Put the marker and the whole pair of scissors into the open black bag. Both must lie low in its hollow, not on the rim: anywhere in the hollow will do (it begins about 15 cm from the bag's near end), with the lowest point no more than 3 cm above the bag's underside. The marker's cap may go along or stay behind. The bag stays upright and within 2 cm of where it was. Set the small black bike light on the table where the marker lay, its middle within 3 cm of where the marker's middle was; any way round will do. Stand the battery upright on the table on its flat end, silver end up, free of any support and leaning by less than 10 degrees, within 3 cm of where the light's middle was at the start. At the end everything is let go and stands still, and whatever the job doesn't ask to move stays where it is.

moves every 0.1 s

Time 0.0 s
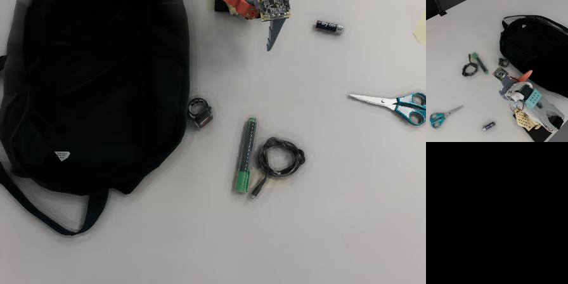C578 R514623312506586449599500513137

R502500499500497500500
R504500499500495501500
R510500497501489501493
R515500495501485502493
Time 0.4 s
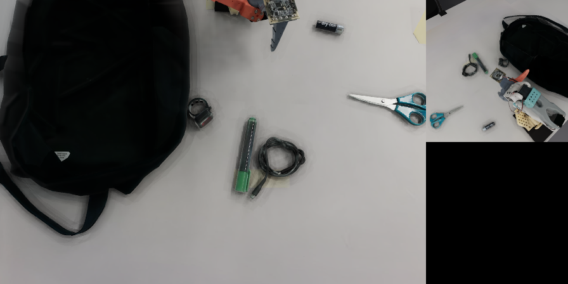C578 R517624312510587452598501522134

R519499494501482502487
R520499493501481503491
R522500493502480503486
R524500493502480503490
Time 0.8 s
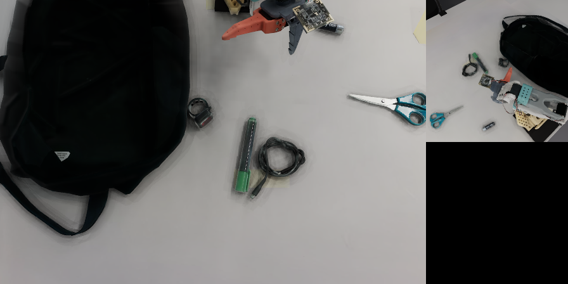C578 R525624309519588457588504547120

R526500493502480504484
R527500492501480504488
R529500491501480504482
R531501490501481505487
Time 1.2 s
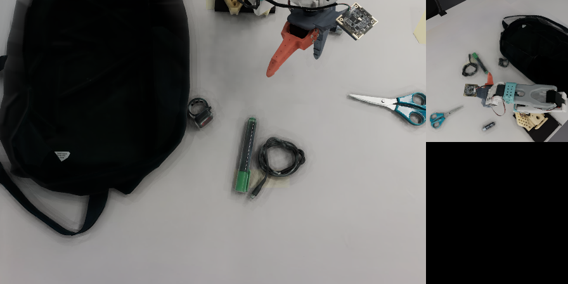C578 R537623306525590465571507570100

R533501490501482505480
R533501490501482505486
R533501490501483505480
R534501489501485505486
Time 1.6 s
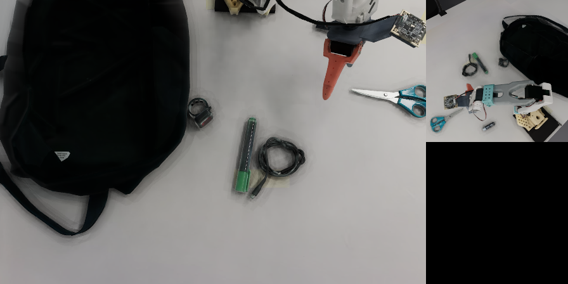C578 R551623301528592472551511585078

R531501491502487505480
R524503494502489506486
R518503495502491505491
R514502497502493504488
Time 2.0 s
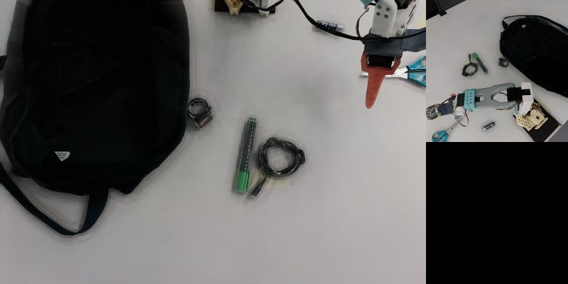C578 R561623297528593476538512592060

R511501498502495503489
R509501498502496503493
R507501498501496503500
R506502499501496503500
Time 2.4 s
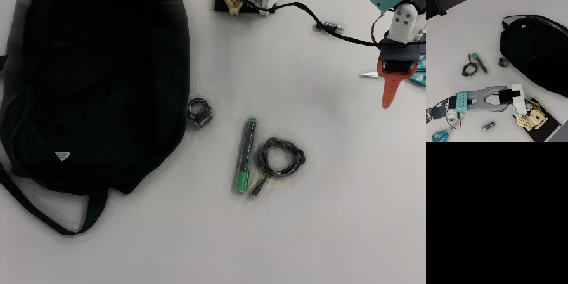C578 R566623296527594478532513594052

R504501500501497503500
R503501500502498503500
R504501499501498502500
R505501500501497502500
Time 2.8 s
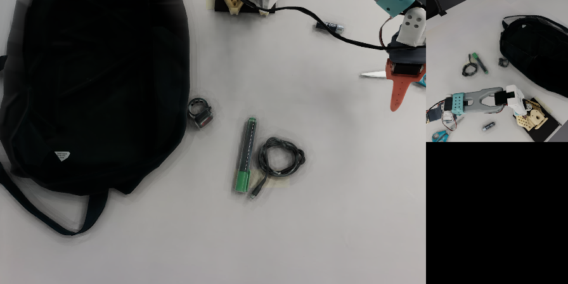C578 R568623295527594479529513595052

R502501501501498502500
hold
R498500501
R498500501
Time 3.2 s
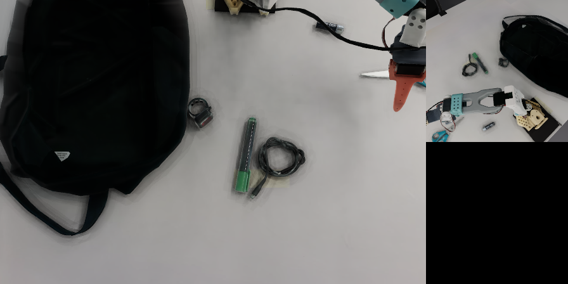C578 R569623295527594479528513595052

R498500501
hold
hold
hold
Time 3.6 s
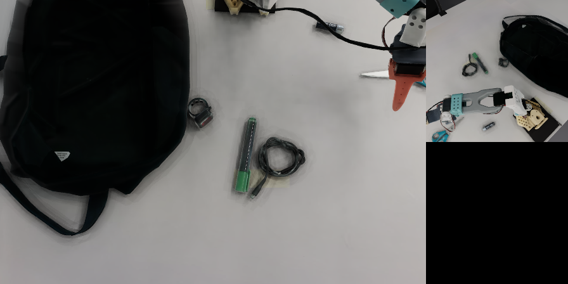C578 R569623295526594480528513595052

hold
R502501502500499500500
R504502505500497501500
R510505512500493501500
R514507516500490501500
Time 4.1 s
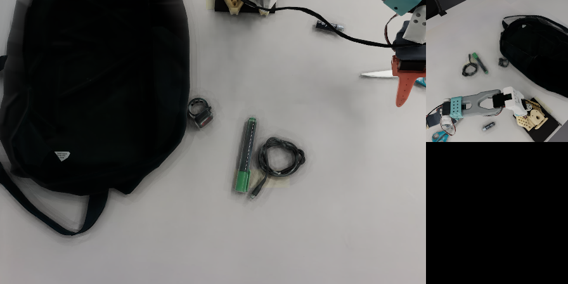C578 R571624298525595482521513597052

R518508520500488500500
R521508520499487499500
R519511518499489499495
R516513513499492498495
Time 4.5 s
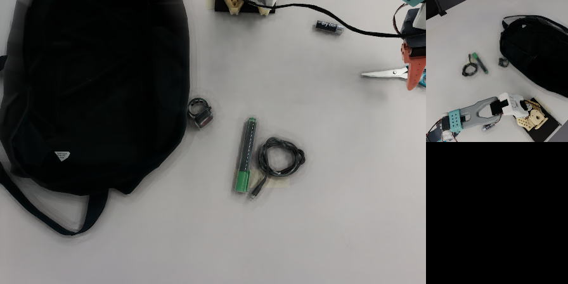C578 R576629306525596487506512599049

R511513506499495498494
R507512502499497498500
R505509499499499497495
R504508498499500497500
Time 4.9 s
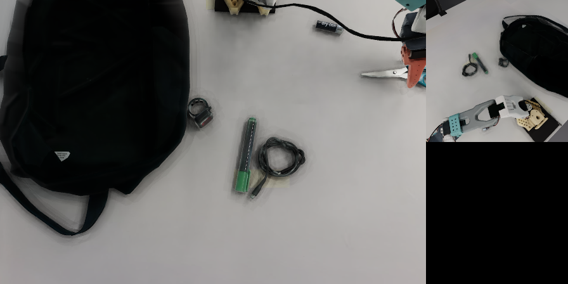C578 R579633307527596487503513599044

R504505498
R502504498
R502503498499500498460
R502503499499500499460
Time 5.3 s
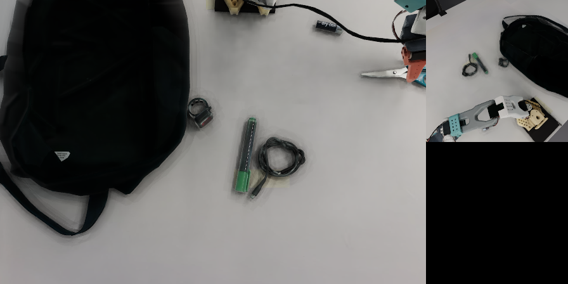C578 R579633307528595486503513599027

R501503499500501499470
R501503500500500499477
R501502499500500499477
R501502500500500500477
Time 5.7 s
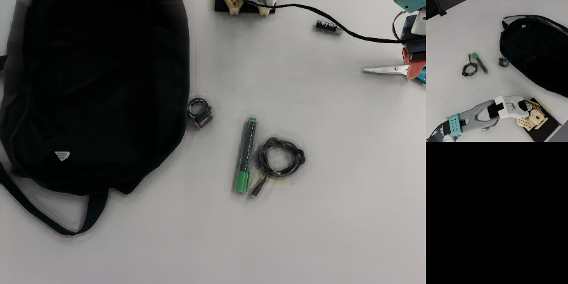C578 R580633307529595486503514599024

R500498500
R500494500
R499485500
R498478501
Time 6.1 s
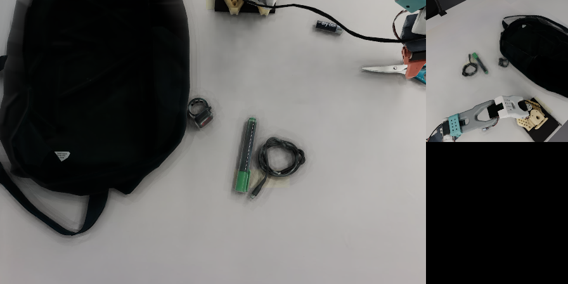C578 R579633307527595487503513599024

R501477500
R503479498499500497490
R501486499
R500491500
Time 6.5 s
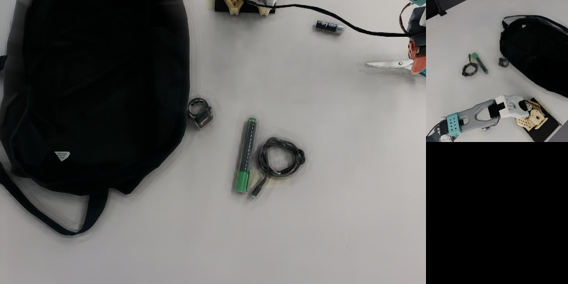C578 R579628307526596487503513599024

R500493499
R500493499
R500493500
R500494500
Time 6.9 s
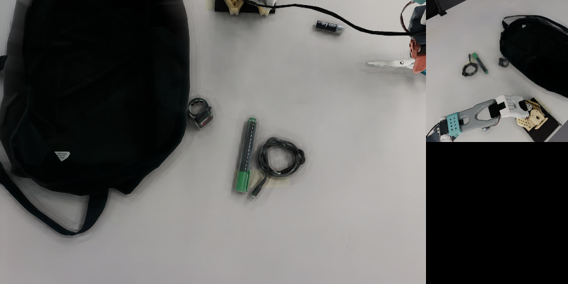C578 R579627307527595487503513599024

R500496500
R500498500
R500498499
R501498500
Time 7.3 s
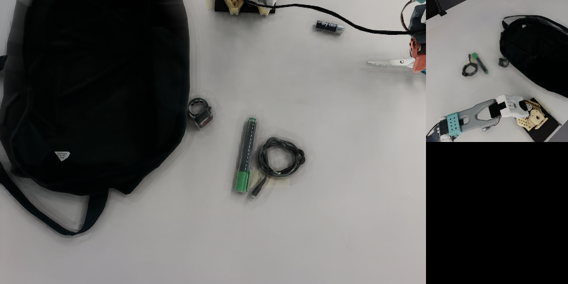C578 R579627307527595487503513599024

hold
hold
hold
R496499499500502500490
R492497498500503500490
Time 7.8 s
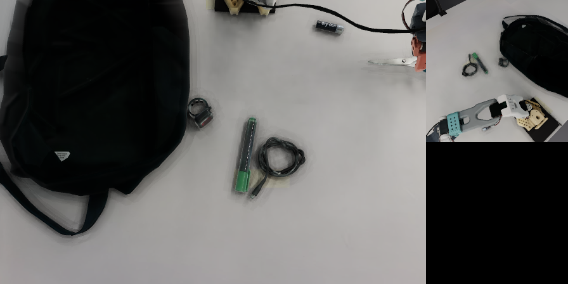C578 R579626307528595487503513599024

R483495496500506500490
R476495494500509499490
R471492491500513497490
R470490491499514497490
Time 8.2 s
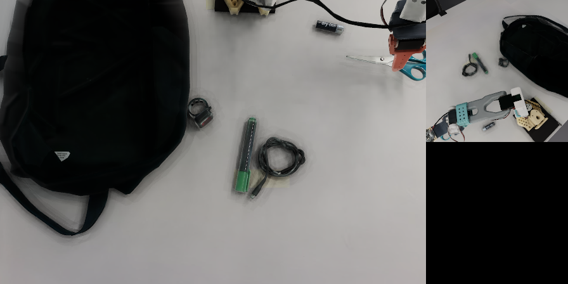C578 R568624306523596486514511598024

R469491490499515497490
R469491490499516497490
R469491490499517497490
R468491490499518497490
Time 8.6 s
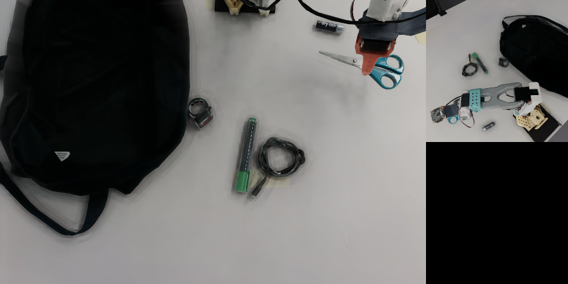C578 R556620303522596482533510594024

R467492491499519497490
R467492491499520498490
R467493492500520499490
R466493493501521499490
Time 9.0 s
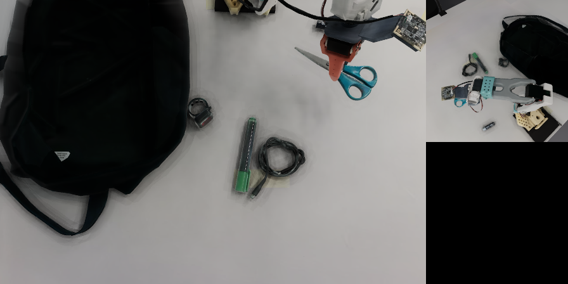C578 R542616299519595474559510580024

R466494494501522499490
R468494495501521499490
R469494495501521499490
R469495494501522499490
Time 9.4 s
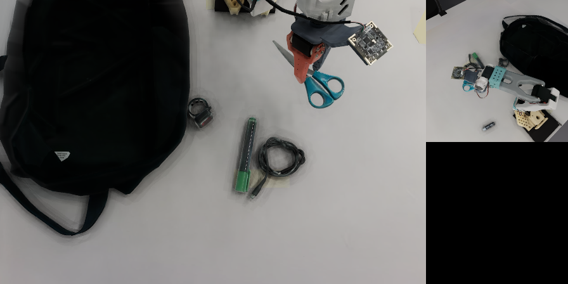C578 R529613296512594470579509560024

R469495495501522499490
R470495496502521499490
R471494494501521499490
R470494494500522499490
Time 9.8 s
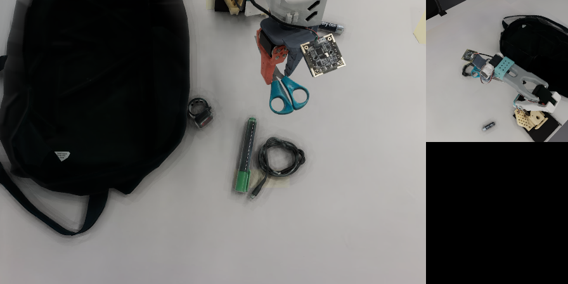C578 R517610294504594467593508535024

R470494495500522499490
R470495495501521499490
R469495494501521499490
R468495494501522499490
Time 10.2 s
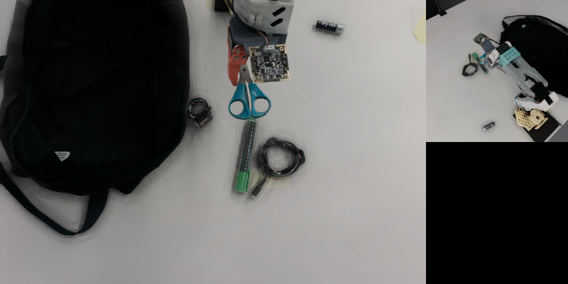C578 R505607292496594466600506507024

R467494494501522498490
R466495495501521498490
R465495495501520499490
R465495495501520498490
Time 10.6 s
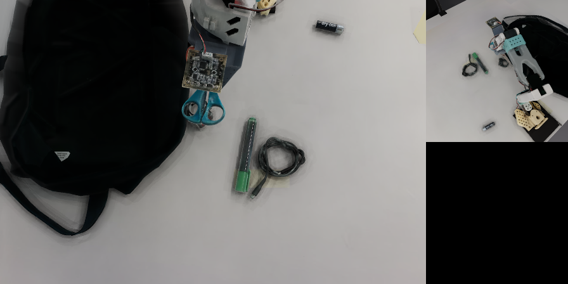C578 R492604289489594468598505479024

R465495495500519498490
R465497496500518499490
R465499499498518499490
R464500502496519500490
